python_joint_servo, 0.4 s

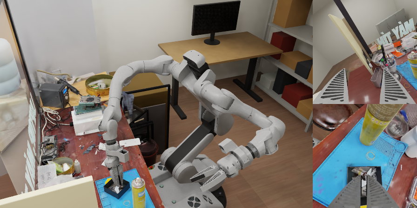R joints 48 -10 -118 -72 45 -19 45, 563 121 70, 7 36 -93, 90 38 21, 14. L joints 108 37 -88 -127 -39 23 -48, 400 555 410, 95 -11 -29, -25 -82 -52, 99. Base. Camera 914 1073 1275, -44 -70 -56, -85 53 0
right.servo_j([0.832, -0.177, -2.058, -1.261, 0.789, -0.336, 0.788])
right.gripper.move(0.014)
left.servo_j([1.880, 0.643, -1.543, -2.217, -0.682, 0.395, -0.844])
left.gripper.move(0.099)
base.move(0.000, 0.000, 0.000)

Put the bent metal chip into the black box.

right.servo_j([0.809, -0.166, -2.063, -1.240, 0.783, -0.328, 0.780])
right.gripper.move(0.027)
left.gripper.move(0.100)
base.move(0.000, 0.000, -0.001)
